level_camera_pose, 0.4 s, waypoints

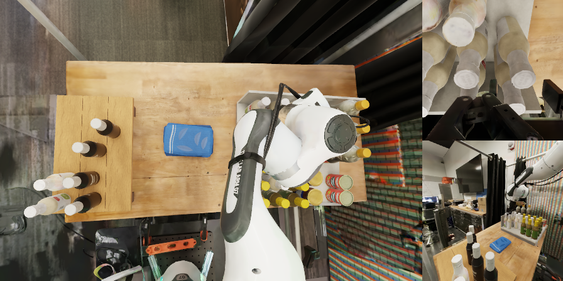R 270 692 146, -1 96 28, -100 -2 1, 52. Camera 912, 13 99 9, 99 -14 0
R567673287499596528400498501052

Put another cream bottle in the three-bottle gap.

R567666284499597526400499503052
